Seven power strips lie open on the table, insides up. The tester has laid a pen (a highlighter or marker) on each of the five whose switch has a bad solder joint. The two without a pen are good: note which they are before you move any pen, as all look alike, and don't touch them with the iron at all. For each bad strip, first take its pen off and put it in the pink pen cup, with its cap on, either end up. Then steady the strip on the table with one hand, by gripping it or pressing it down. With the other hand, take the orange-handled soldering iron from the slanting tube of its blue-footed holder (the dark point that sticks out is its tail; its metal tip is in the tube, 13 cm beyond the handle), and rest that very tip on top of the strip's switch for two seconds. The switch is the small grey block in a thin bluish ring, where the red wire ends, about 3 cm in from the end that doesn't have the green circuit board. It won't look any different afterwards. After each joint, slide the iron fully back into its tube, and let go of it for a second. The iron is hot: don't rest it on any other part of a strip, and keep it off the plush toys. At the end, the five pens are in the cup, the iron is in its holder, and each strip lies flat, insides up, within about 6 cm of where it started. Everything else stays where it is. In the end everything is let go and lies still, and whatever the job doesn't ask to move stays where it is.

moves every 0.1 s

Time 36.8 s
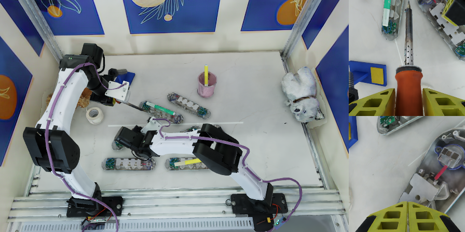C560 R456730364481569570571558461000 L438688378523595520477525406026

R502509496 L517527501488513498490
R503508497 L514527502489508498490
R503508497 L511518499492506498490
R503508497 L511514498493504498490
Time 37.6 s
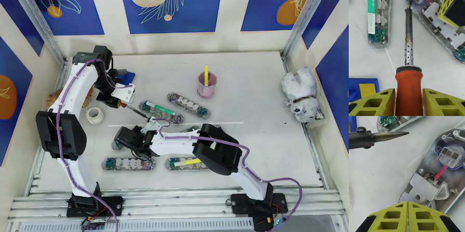C560 R456730364481569570571558461000 L441699381523597506468513406026

R503508497 L509514496493503498490
R503508497 L509513496493502498490
R503507497 L509511496494502498490
R503507497 L509509496494502497490
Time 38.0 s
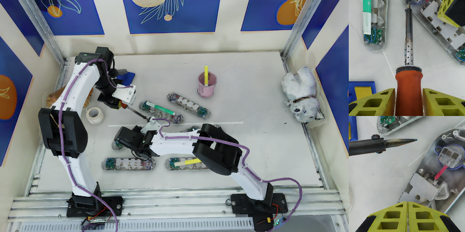C560 R456730364481569570571558461000 L441701382523597503468510406026

R503507497 L508507496495502497490
R503507497 L508506495495502497490
R503507497 L508505495496502497490
R503507497 L508505495496502497490
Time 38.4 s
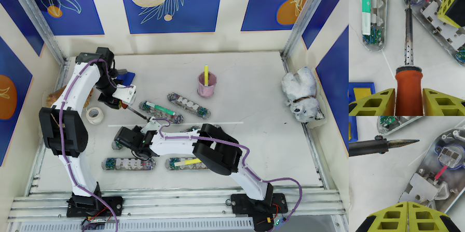C560 R456730364481569570571558461000 L441702382523597503468510406026

R503508497 L508505495496502498490
R503508497 L507505495496502498490
R503508497 L505504496496502499490
R503507497 L503501497
